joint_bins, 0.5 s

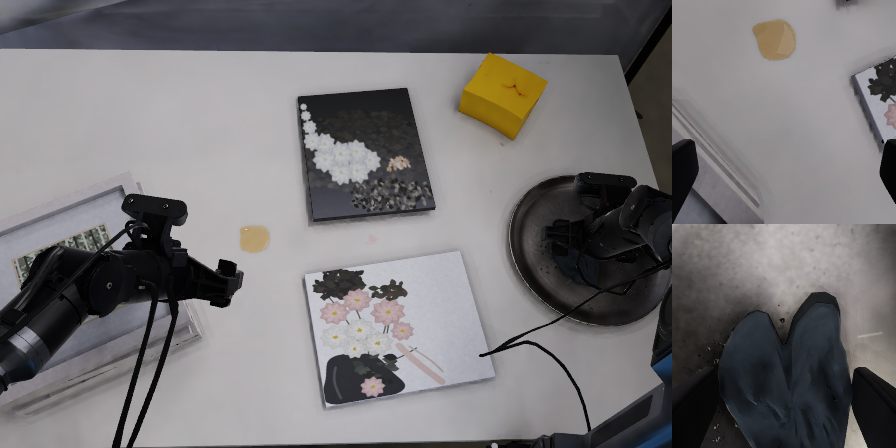R joints -16 107 -56 3 33 -16, 331 -438 26, 21 -4 -98, -16 -99 1, 73. L joints -27 77 -47 -15 40 2, 267 139 147, 34 -32 -88, -31 -93 22, 100. Camera 1 3 860, 42 -6 -91, -5 -100 4

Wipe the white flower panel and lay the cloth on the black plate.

148 105 134 124 144 147 157 128 127 129 127 128 129 255
